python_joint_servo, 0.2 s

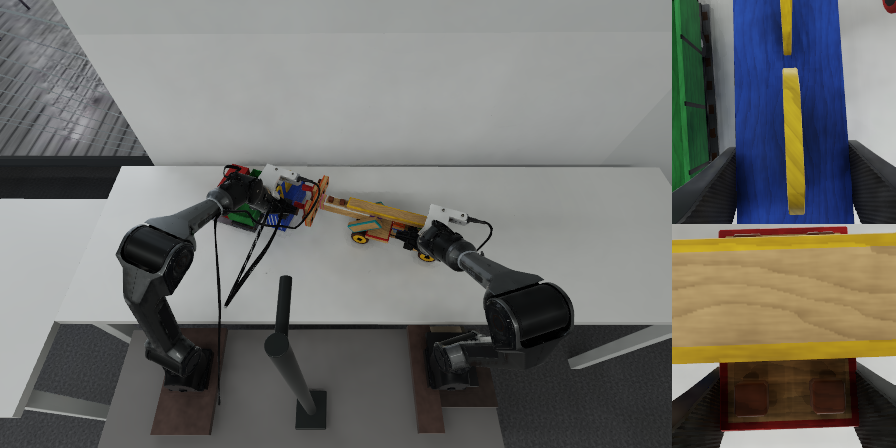R joints 17 79 -35 -34 30 60, 283 -277 81, 46 -15 -88, -30 -95 1, 63. L joints -22 104 -71 -4 36 -1, 397 123 85, 39 -17 -91, -36 -93 2, 56. Camera -175 -37 889, 54 0 -84, 0 -100 0
right.servo_j([0.295, 1.386, -0.604, -0.602, 0.523, 1.049])
right.gripper.move(0.063)
left.servo_j([-0.387, 1.815, -1.244, -0.073, 0.623, -0.026])
left.gripper.move(0.056)

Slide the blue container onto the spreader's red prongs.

right.gripper.move(0.021)
left.servo_j([-0.399, 1.792, -1.168, -0.001, 0.521, -0.118])
left.gripper.move(0.015)
